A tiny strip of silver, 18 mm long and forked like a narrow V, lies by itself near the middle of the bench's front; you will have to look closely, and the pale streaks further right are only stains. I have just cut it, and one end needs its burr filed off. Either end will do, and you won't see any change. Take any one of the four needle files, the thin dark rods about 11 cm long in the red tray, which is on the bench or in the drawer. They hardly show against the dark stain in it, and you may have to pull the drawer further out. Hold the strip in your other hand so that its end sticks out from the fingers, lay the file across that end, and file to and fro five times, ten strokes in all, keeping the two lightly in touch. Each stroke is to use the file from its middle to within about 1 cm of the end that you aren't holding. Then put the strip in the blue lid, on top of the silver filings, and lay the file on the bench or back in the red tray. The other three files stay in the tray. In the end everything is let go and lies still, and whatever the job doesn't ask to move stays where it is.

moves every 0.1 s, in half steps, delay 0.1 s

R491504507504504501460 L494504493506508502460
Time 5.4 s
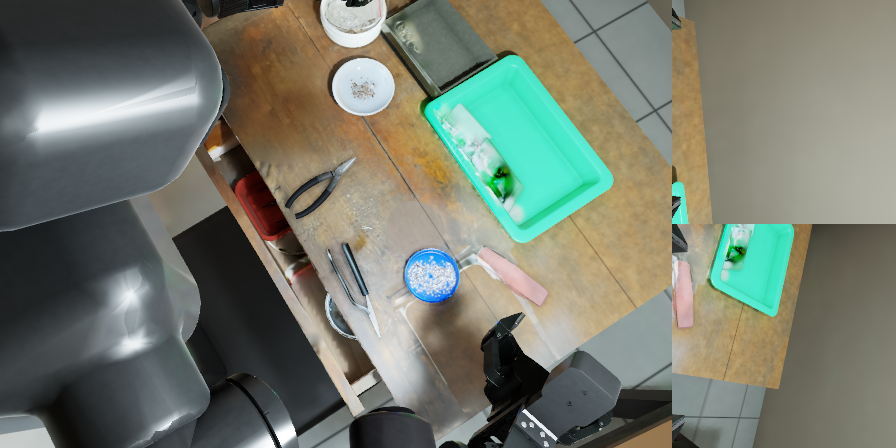C576 R568686262556557560574499432108e465682209 L519685392590523538539498408107e395684331

R479510515506508502460 L489508485511514504460
R464516526509512504460 L478518478516522509460e438474559
R452520534514514503460 L475522471519528512461e428466572
R449522536515514506460e425474489 L473528472522530515473
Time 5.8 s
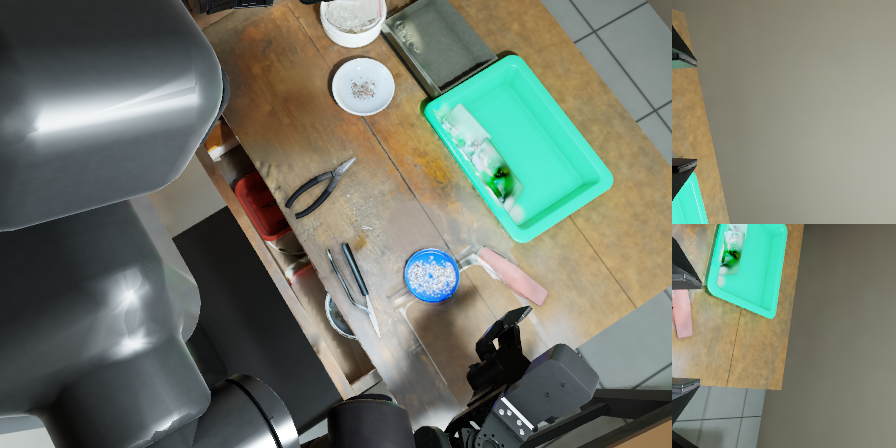C576 R563688266560555558568503427062e457681213 L516686389593523528527507404061e387681337

R449524531512514507460 L475526466521530513486
R453522526510514506473 L471526469521530513500
R451522530511512509487 L471526469521530513500
R449524531510510513500 L473524472523528512500
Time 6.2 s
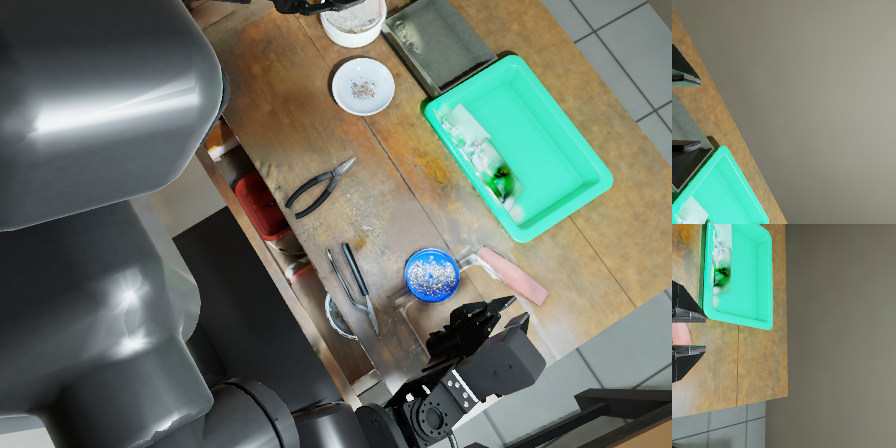C576 R554692272565551556559513421016e445676210 L511690382595528511504524403041e377674348

R447522535511510515500e470476479 L471524469521530513500
R456516530507508520500 L471524469521530513500
R463514522502504522500 L472522474522530511500
R481500516501502518500e529520507 L471524471521530513500
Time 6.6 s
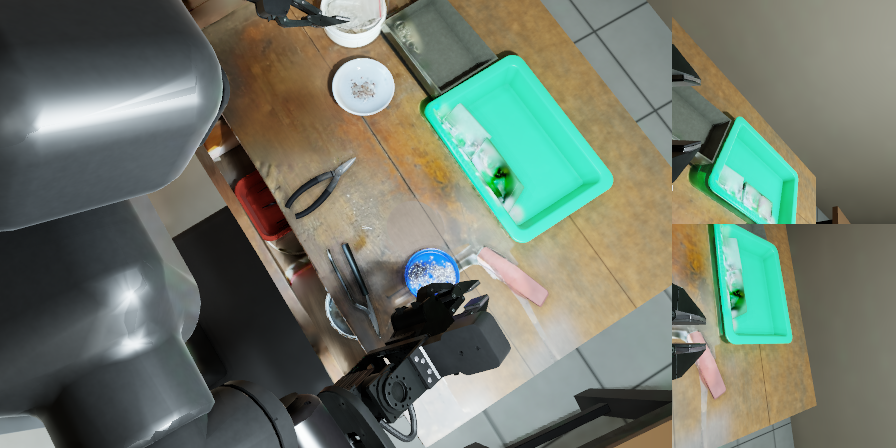C576 R544696278561557555551524418014e441673208 L506694375593535495480539410041e370667356

R489498511500498515500 L473524472523528513500
R499496504497498512500 L473522470522530511500
R500494504499500513500 L472522467522532511500
R501496503499500513500 L471526471521530513500
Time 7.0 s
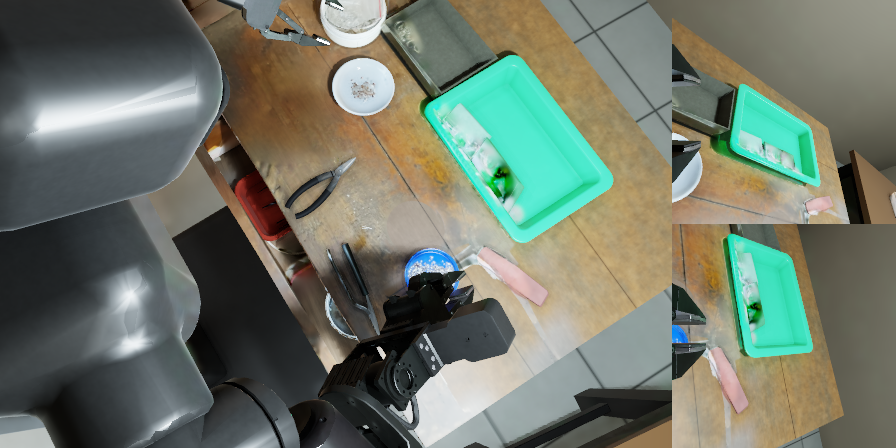C576 R540697281553564555549530418014e447678211 L501698369588544481458550424041e368659365

R502498501498500510500 L471524469521530513500
R501498503498500510500e544516509 L471524469521530513500
R499500504499500513500e546516510 L472522467521530513500
R499502502499498513500 L472520467522530511500
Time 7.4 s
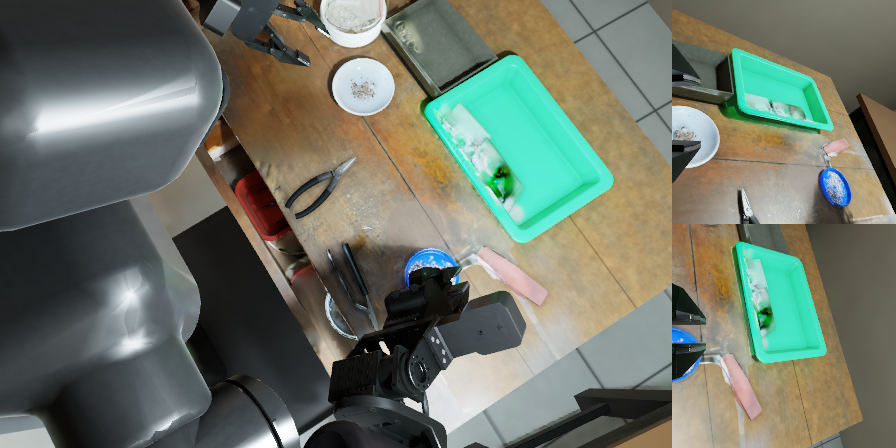C576 R539696282546570555546534418014e456681214 L495702363578556471439556444041e368652373

R499500504499498513500 L473520465520530510500
R498498506498498516500e555496455 L472520467519532512500
R495502507499498519500e561484419 L474518468522532511500
R484512509495494524500 L475518471522530511500
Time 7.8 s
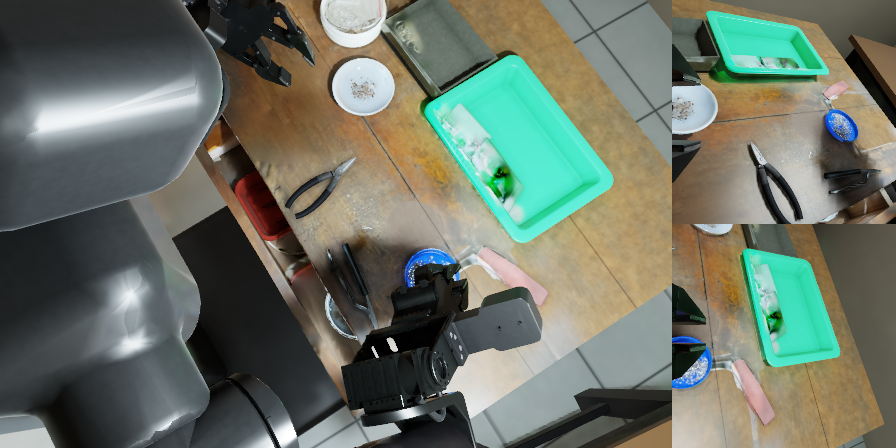C576 R538696283538574555543538418014e466682211 L489707357565567464424557469041e370647379

R476512512493494529500 L475518466520530510500
R471520523489500532500e572476449 L476520469520532510500
R466532532485504531500e564480465 L476520469522532511500
R459544533481506525500 L478522470522530509500
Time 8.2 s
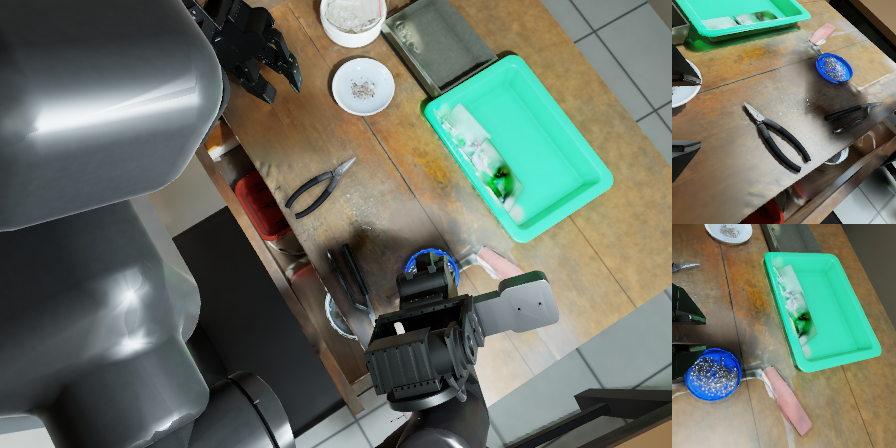C576 R534699286521584550534542415014e478679201 L483712351551578463416553496041e374644385

R462546536482510519500 L477522467520530510500
R465542538484512513500e519506516 L474522468520530510500
R468540537485512511500e547488491 L479520468520530508500
R469540529484508509500 L479522466520532510500
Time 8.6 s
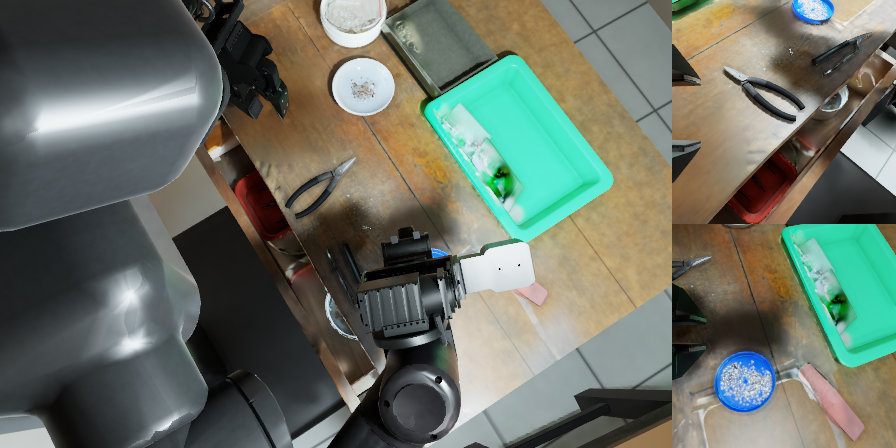C576 R527708293514592537520534408014e484679202 L477717345536587467414545523041e378646386

R470538527484506509500 L479522466518532509500
R473536524484508507500e583474497 L480524468518530509500
R478536522485508505500 L478524470520530510500
R476534523487506506500 L479522468520530510500
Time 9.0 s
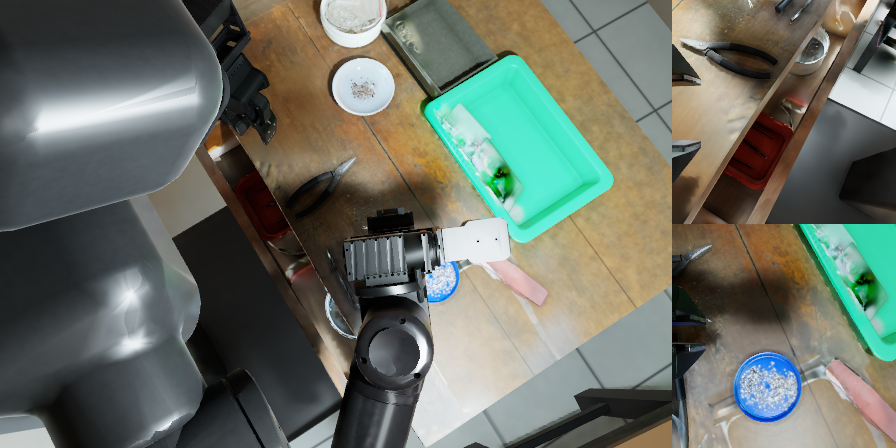C576 R522715298510596526511525404014e499675202 L472722339522594474419532548041e382653384

R478532523485506505500e589470529 L479524468520530510500
R478534523484508507500e595466542 L479524468520530510500
R480534524484508507500 L479524468520530510500
R481532525485506505500 L481522471516528509500
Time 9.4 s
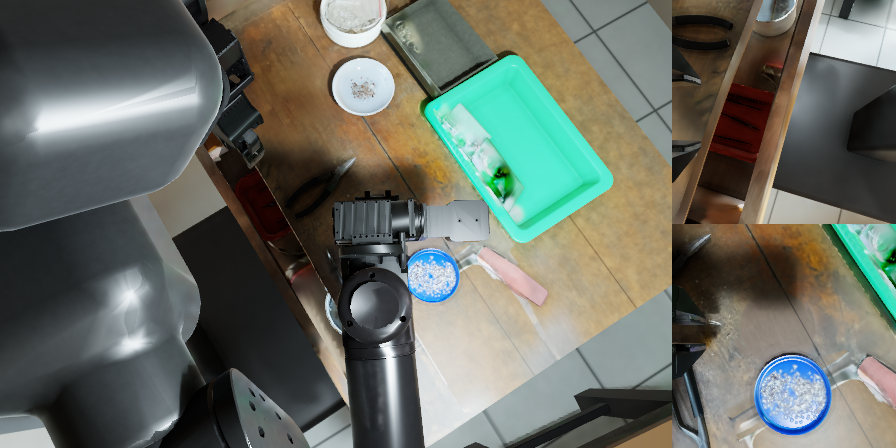C576 R516723302506599515502515401014e514670208 L467727333509599486430516569041e388661381

R482528523488506504500 L484518474512522507500
R486524518490506503500 L488514482511516504500
R490516513492504503500e528488537 L493508486507512503500
R492512510492502503500e524488531 L495506491506508502500
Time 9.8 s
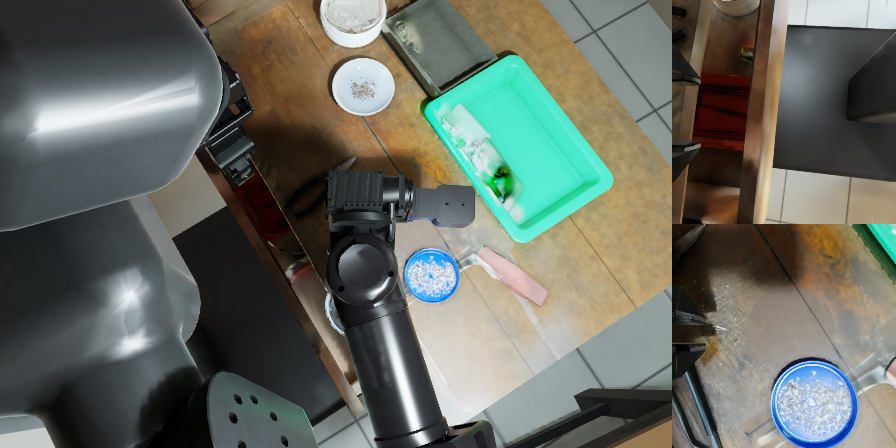C576 R513728306503600507496507400014e522668218 L463731329503600494440506580041e392666378

R496510511496502500500 L496506494506506502500
R494512510496502500500 L496506494504506501500
R493510506495502502500 L498504495502506501500e514498508
R496508505e522486522 L498504495504506501500e515498510
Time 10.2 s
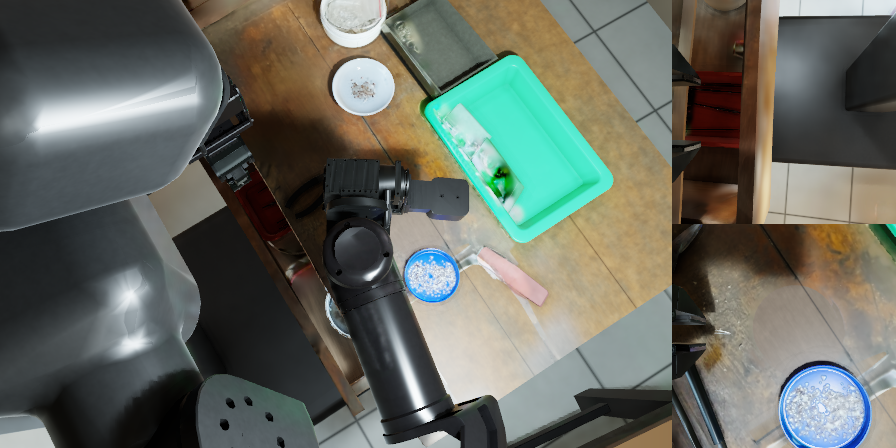C576 R511730308501600503494503400014e525667223 L462732328501600497444503583041e393667377

R496508505497502501500e523482522 L499502497504504501500
R498506506496502500500 L499504497504504501500
R497506507 L499504497
R499504504
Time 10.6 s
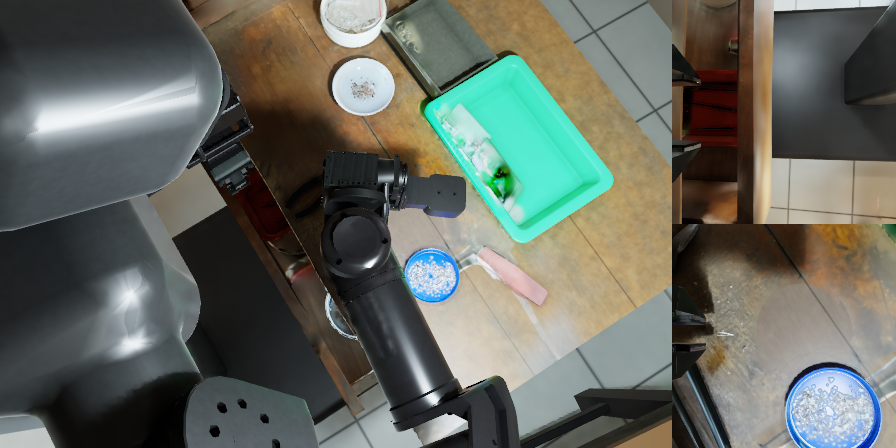C576 R510732309500600501493501400014e528665227 L462732327500600500446500584041e395667377

Re511490509
Re512490507
hold
hold
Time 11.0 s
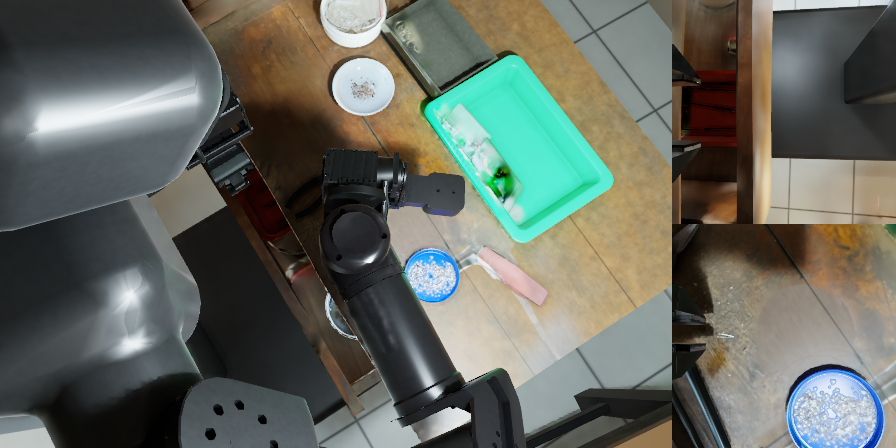C576 R510732309500600500493500400014e529664228 L461733327500600500446500584041e395668377

hold
R500502500 L504512500
R500504500 L510526502
R500508500 L516548502
R503512499e520478515 L521562502500498500500
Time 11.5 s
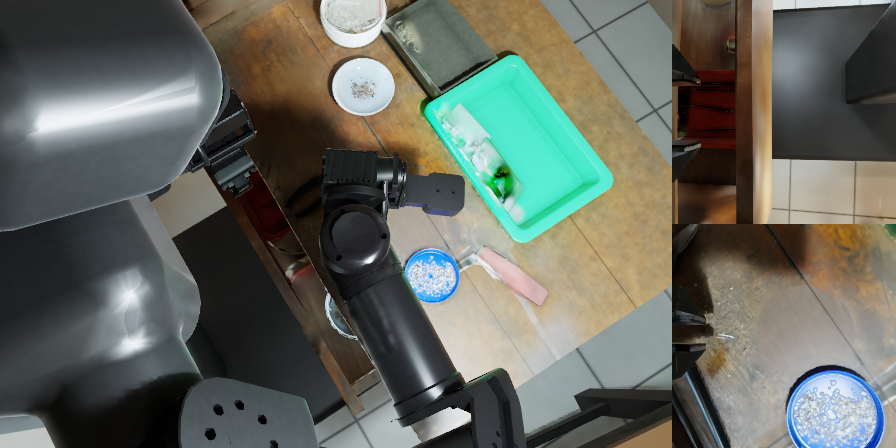C576 R510733309500600501493501400014e529664228 L463737327500600500447500585041e396669376

R501510498e527474517 L514550502
R507508499 L510552502
R503510499 L510564502500498500500
R501510498 L502542501
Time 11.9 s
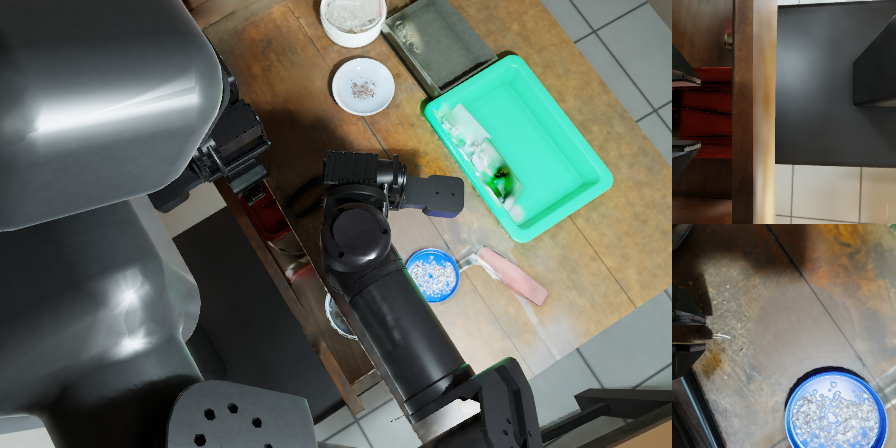C576 R510734309500600501493501400014e532661230 L466748327501600500446500584041e399672373

R500510500e516482515 L494534498
R500514500e519480518 L493542495
R506510500 L479540487
R503512499 L473530483
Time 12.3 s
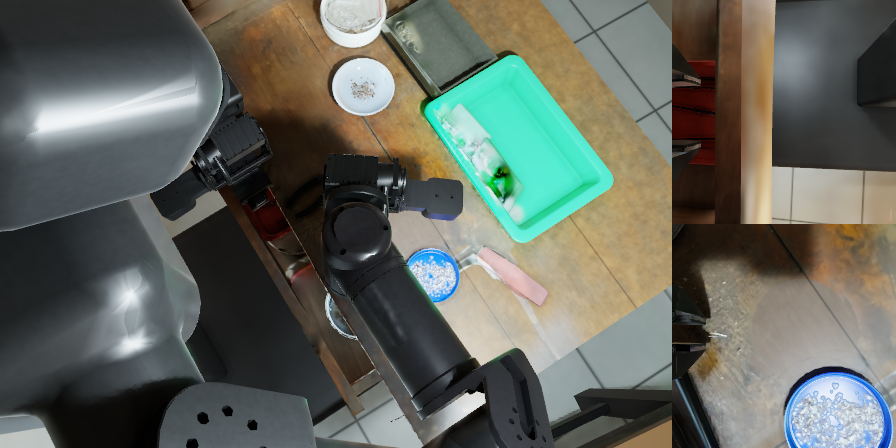C576 R510737309500600500493500400014e534658232 L466757327501600500445500584041e400673371

R500512500 L467516476
R497510501e509488514 L463508474
R497510501e512484518 L456504469
R504506501 L451504465
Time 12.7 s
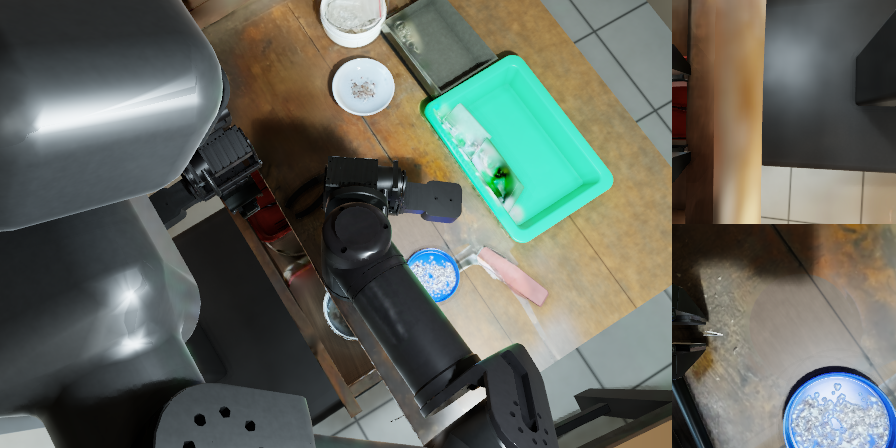C576 R510739309499600500492500400014e535658233 L461760324502600502445500583041e397674370

R502504501 L460504471
R500504500 L470502477
L474500483
Re510486513 L476500484
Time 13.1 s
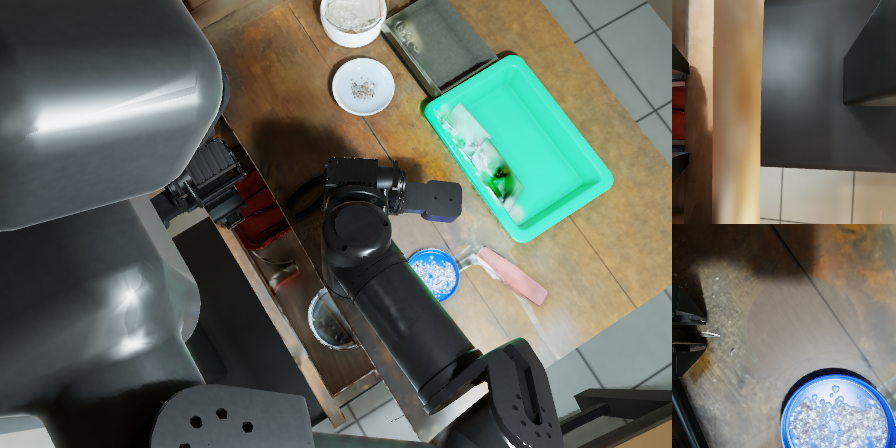C576 R511739309500600500493500400014e536656234 L456760321501600501445500584041e393673369

Re511484515 L476502484
L478502485
L483502489
L483502489
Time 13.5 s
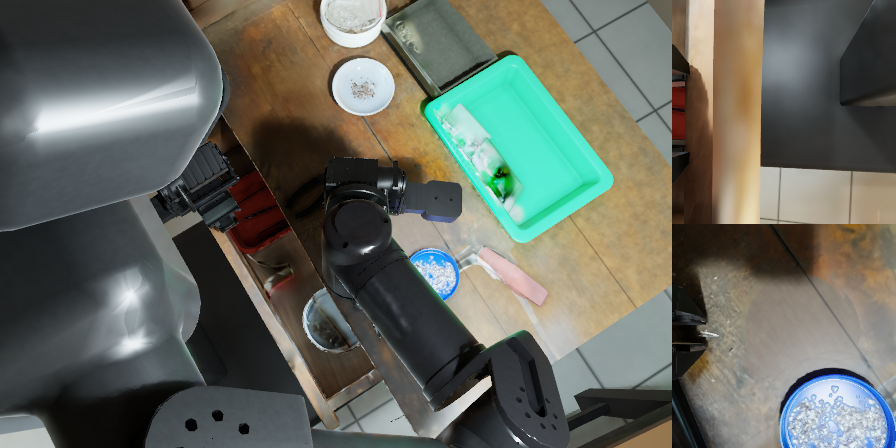C576 R511740309500600500493500400014e537655235 L453760319501600501445500584041e392673368

L481500488
Re510486513 L480500485
Re508486512 L482502486
L487502490
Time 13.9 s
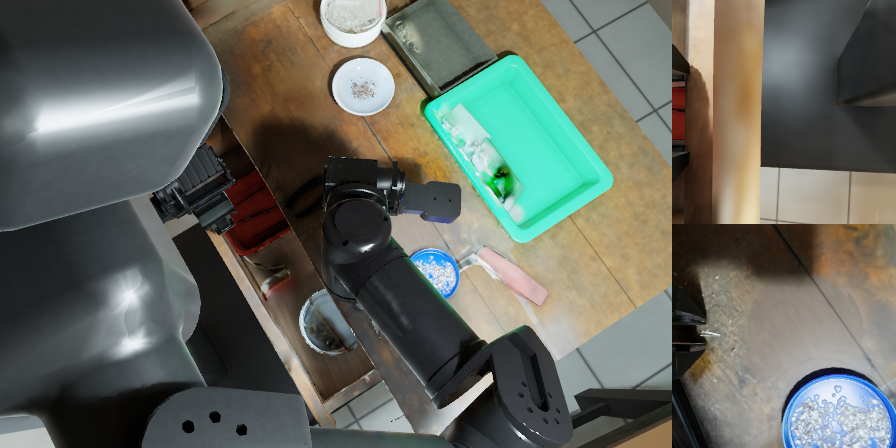C576 R510740309500600500493500400014e537654236 L452760318501600501445500584041e391673368

L490500494
L491500494
L491502494
L493502495
L493500495
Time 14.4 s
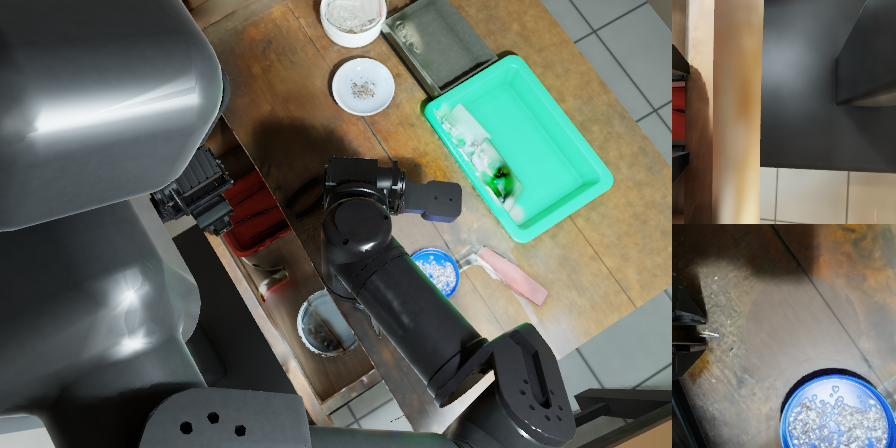C576 R511740309500600500493500400014e538653237 L451760318501600501445500584041e391673368

L496500499
hold
hold
hold
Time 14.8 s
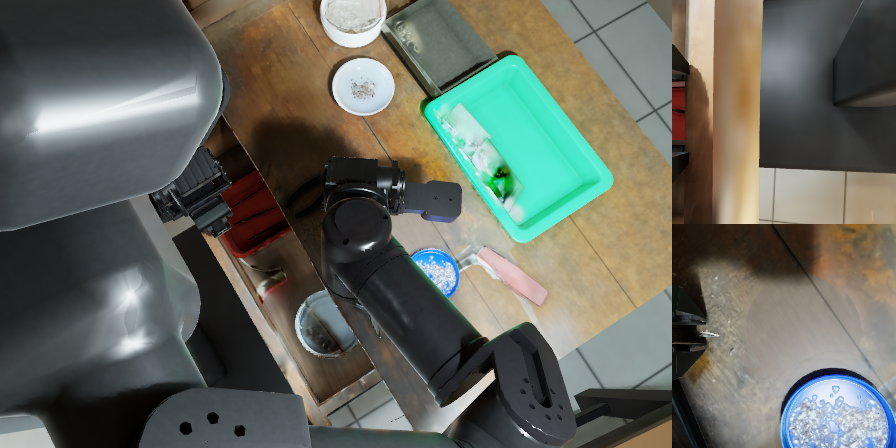C576 R511740309500600500493500400014e538653237 L451760317500600500445500584041e391673368

R500504500500502500500
R500508500
R500510500
R503510499
R501510498
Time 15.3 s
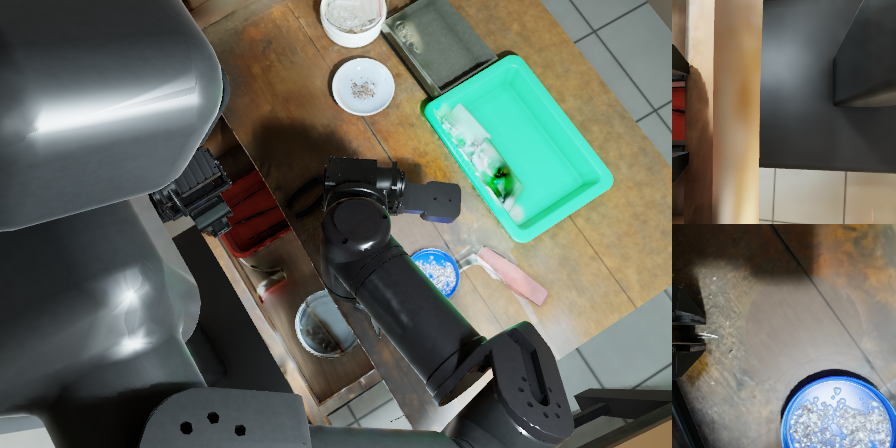C576 R511741310500600501492501400014e538654237 L451760317500600500445500584041e391673368

R501510498
R500500500
R500500500
hold
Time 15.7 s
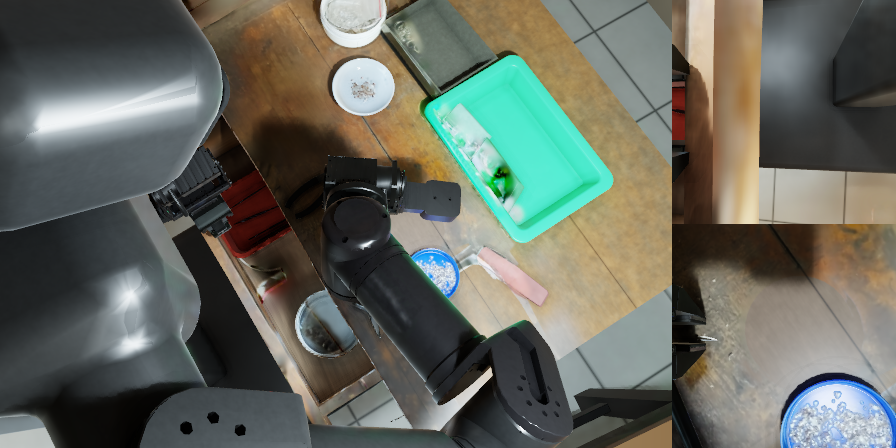C576 R511741310500600501492501400014e537654237 L451760317500600500445500584041e391673368

hold
R503504499500500500486 L505504504500504500474
R503506499500500500486 L510508508500508500474
R501504498500500500494 L522518515500516500483
